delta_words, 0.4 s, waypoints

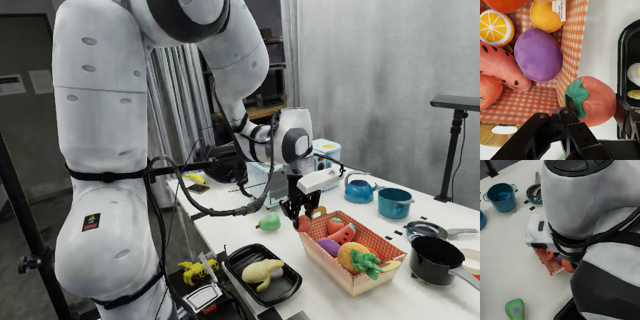R 129 462 681, 0 100 -4, -88 -2 -47, 43. Camera 614, -4 33 94, 99 13 0

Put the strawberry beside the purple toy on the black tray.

R left 89 down 33 near 93 tipaway 3 ccw 4 close 40
